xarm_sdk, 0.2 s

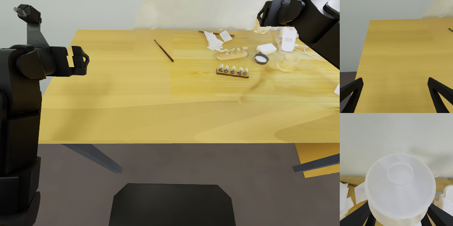R 780 -310 111, 86 5 -51, 5 -100 0, 55. L 563 310 95, 82 0 -58, 0 -100 0, 99. Base. Camera 221 24 386, 51 0 -86, 1 -100 1
right.set_servo_cartesian([780.4, -309.7, 111.2, 179.9, -59.6, 3.2])
right.set_gripper_position(470)
left.set_servo_cartesian([563.1, 309.9, 95.4, -179.6, -54.9, -0.6])
left.set_gripper_position(842)
base.move(0.0, 0.0, 0.0)

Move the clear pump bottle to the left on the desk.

right.set_servo_cartesian([779.5, -308.1, 112.3, 179.9, -59.9, 3.1])
right.set_gripper_position(426)
left.set_servo_cartesian([563.2, 309.9, 95.5, -179.6, -55.0, -0.6])
